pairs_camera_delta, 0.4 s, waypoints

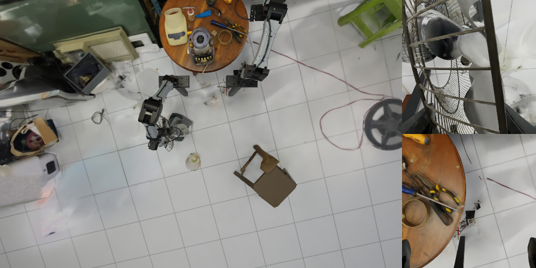R 312 -609 957, 4 -51 86, 100 1 -5, 98. L -305 -17 1435, -5 -14 99, -97 24 -1, 55. Camera 1320, -4 8 -100

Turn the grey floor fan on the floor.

R: position x=+0 y=+0 z=+0 | L: position x=-1 y=-5 z=+0 rotation rx=+0.5 ry=-0.2 rz=+1.2 grip=-7
